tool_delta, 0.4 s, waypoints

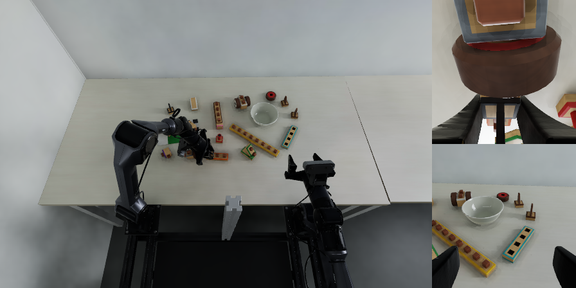R 308 743 349, -5 29 96, 100 0 5, 85. L -30 901 447, 48 87 -5, 9 1 100, 31. Camera 934, 0 88 48, 100 0 0

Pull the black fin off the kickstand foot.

R527501494499507495468 L478504442490503514469
